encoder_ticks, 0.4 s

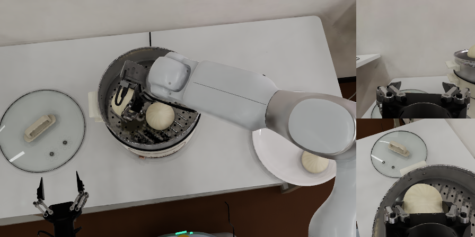R joints 45 83 -100 73 105 -31 -14, 573 129 231, 17 42 -89, 93 -36 1, 77. L joints 106 -76 -34 -122 -8 -3 -11, 387 318 210, 98 14 -15, 12 -99 -11, 90. Camera 188 18 1241, 31 -2 -95, -8 -100 0
2565,2989,907,2884,3241,1692,1884,77,3249,1184,1661,655,1962,2012,1923,90

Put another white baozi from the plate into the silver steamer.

2505,3016,892,2844,3226,1721,1893,74,3249,1184,1661,655,1962,2012,1923,90
